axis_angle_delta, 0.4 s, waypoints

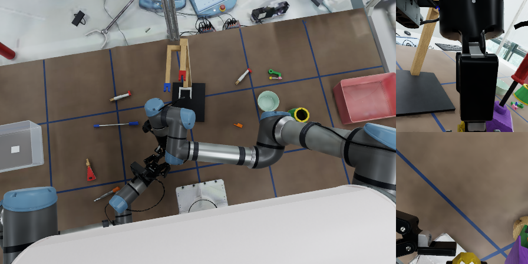R 290 110 183, -51 -2 -86, 58 -75 -33, 34. L 277 127 189, 58 -75 -32, -64 -66 39, 48. Camera 155 -8 1347, 18 -3 -98, -18 -98 -1

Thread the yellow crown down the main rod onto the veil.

right position: -0.1 0.0 0.0; gripper: 0.0
left position: 0.4 -0.5 -0.3; rotation: -0.27 0.88 0.39 0.8; gripper: 4.8
